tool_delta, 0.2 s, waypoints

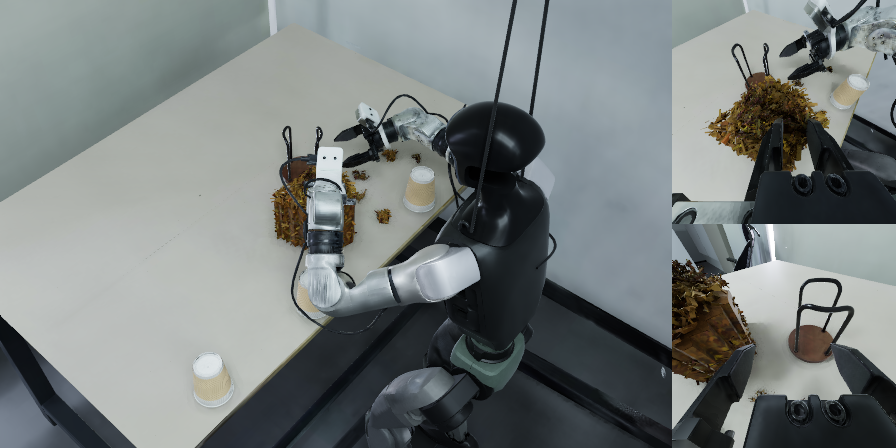R 17 1045 1190, -92 37 -13, -13 3 99, 82. L 1 975 1010, 10 57 82, 99 -2 -11, 23. Camera 1145, 0 73 68, 100 0 0

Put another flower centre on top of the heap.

R500500500500500500500 L497502508500500500511
